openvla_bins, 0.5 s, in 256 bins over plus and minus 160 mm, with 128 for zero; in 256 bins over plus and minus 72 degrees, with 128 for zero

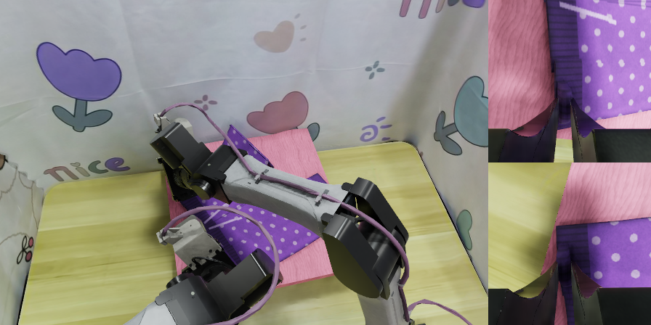R -143 55 818, -44 -1 90, 85 -31 42, 12. L -29 199 716, -8 -22 97, 81 -59 -7, 12. Camera 834, 0 -55 -84

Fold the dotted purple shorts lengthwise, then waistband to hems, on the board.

187 75 96 122 118 143 0 162 89 86 137 149 124 0
